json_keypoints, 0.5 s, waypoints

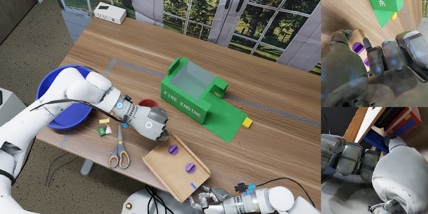R 328 -26 46, 44 89 -12, 90 -44 3, 7, tips -50 -153 229, -49 -168 230, -23 -142 136, -2 -144 133, 17 -151 126. L 451 146 158, 56 -13 -82, 1 -99 16, 26, tips -78 145 219, -78 181 220, -45 148 126, -24 150 123, -4 157 116. Camera 111 14 1034, 43 16 -89, 35 -94 0
{"right": {"points": [276.2, -133.5, 59.9, 316.1, -20.5, 45.2, 340.8, -32.4, 46.0], "thumb": [-49.9, -153.3, 229.3], "index": [-49.2, -168.2, 230.4], "middle": [-23.0, -142.2, 136.1], "ring": [-2.2, -144.1, 132.9], "little": [17.2, -150.5, 125.6]}, "left": {"points": [384.0, 161.3, 256.1, 451.5, 123.1, 161.7, 450.9, 169.0, 154.1], "thumb": [-77.6, 145.3, 218.6], "index": [-77.6, 181.1, 220.0], "middle": [-44.9, 147.8, 125.6], "ring": [-24.0, 150.4, 123.2], "little": [-4.4, 157.1, 116.0]}}

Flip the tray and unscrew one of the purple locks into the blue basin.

{"right": {"points": [275.4, -133.5, 57.8, 318.0, -22.0, 42.4, 336.1, -30.6, 42.9], "thumb": [-50.0, -152.8, 229.5], "index": [-49.1, -168.0, 230.3]}, "left": {"points": [368.0, 121.9, 249.8, 427.2, 76.2, 153.3, 439.4, 120.0, 150.8], "little": [-4.5, 157.1, 115.9]}}
